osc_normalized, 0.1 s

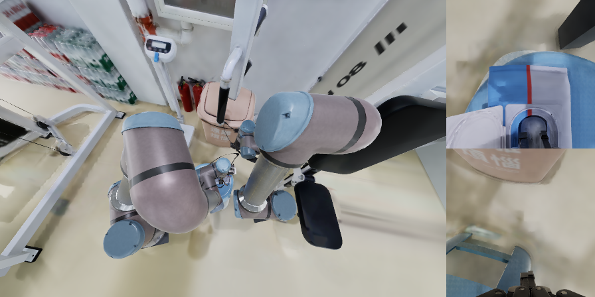R 386 -247 121, 0 0 -100, -15 -99 0, 0. L 223 -92 56, 1 0 -100, -99 13 -1, 15. Camera 59 -10 960, 38 -15 -91, -18 -98 8

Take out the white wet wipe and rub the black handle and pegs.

[0.000, 0.000, 0.000, 0.000, 0.000, 0.000, 1.00, 0.000, -0.001, -0.004, 0.000, 0.000, 0.000, 0.66]
